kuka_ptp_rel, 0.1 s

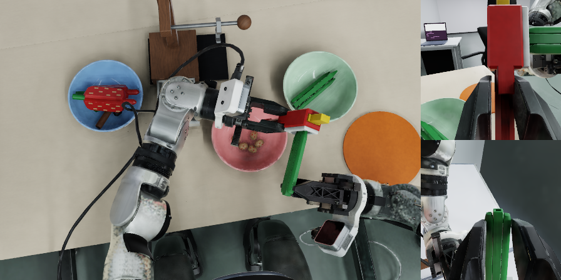R joints -26 -81 53 -13 -53 -31 -77, 185 -96 187, 20 87 46, -18 -43 88, 22. L joints -71 11 -36 55 -45 -9 -84, 282 -107 162, -36 -93 9, -93 36 -2, 15. Camera 146 27 816, 19 -2 -98, -12 -99 0

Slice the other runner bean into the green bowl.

R: PTP_REL {A1 -0.83, A2 0.50, A3 0.00, A4 1.30, A5 -0.15, A6 -1.05, A7 -0.26}
R: GRIP(16.6)
L: GRIP(0.0)
